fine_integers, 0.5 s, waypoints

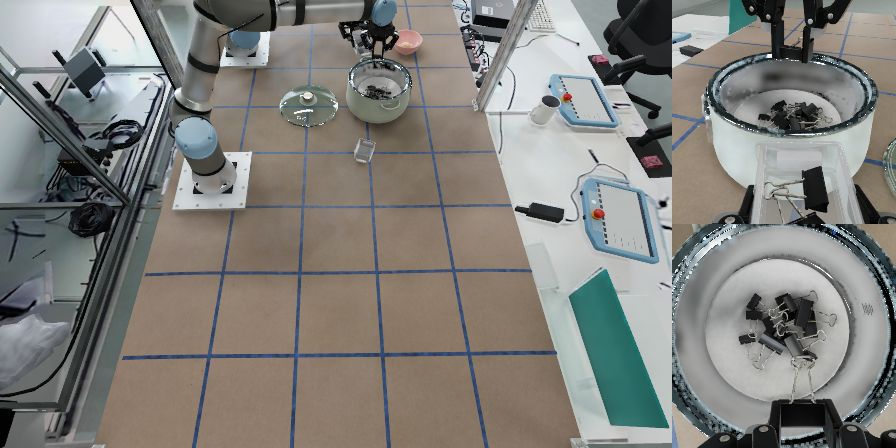R 583 49 196, 0 0 -100, -100 9 0, 32. L 532 195 148, 27 -85 -46, -95 -30 0, 64. Camera 429 -1113 1015, 0 48 -88, 100 0 0
58263,4918,19600,-21125,23194,27,3173,53202,19535,14751,18168,-13340,11113,6431

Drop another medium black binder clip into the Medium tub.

54813,15629,18978,-25020,19019,19,0,53200,19545,14736,18176,-13323,11132,2433
